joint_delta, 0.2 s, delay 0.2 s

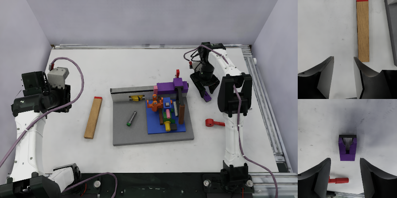R joints 7 139 121 -77 0 -20, 420 -273 41, -6 -1 -100, 44 -90 -2, 50. L joints 13 63 62 -51 14 18, 269 338 202, 64 -10 -76, -16 -99 -1, 35. Camera -168 9 954, 52 0 -86, -1 -100 0

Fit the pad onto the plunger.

R498476433576497496499 L500500500500500500501
